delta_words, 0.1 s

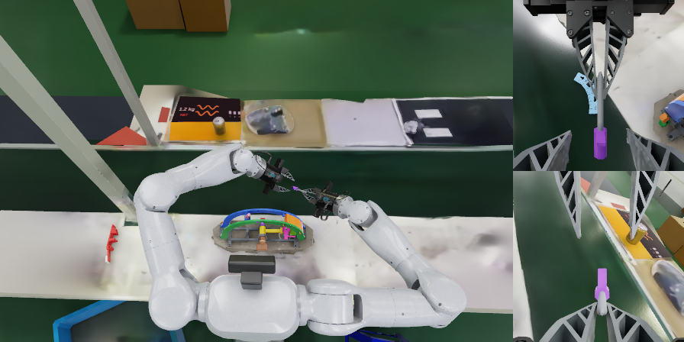R 164 1041 554, -67 43 60, 42 -44 79, 5. L 104 1018 575, 76 65 -4, -42 44 -79, 39. Camera 1317, -2 85 53, 100 2 0

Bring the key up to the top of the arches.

R up 4 away 3 tipaway 0 close 5 L right 0 tipaway 0 open 1
